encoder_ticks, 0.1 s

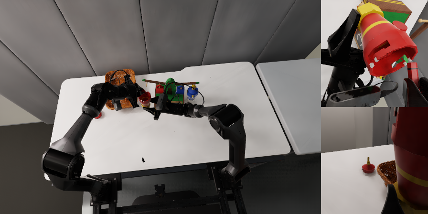R joints 28 119 -57 -50 -55 24, 362 65 183, 35 92 -16, 94 -35 -1, 43. L joints -21 86 -78 -25 49 -106, 364 79 302, 41 -53 -74, 91 21 35, 9. Camera -80 21 982, 47 -3 -88, -9 -100 -1
2364,3396,1405,1476,1417,2322,43,1805,3022,1160,1764,2603,845,9

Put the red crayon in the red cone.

2364,3396,1405,1476,1417,2322,30,1797,3013,1220,1739,2541,852,0
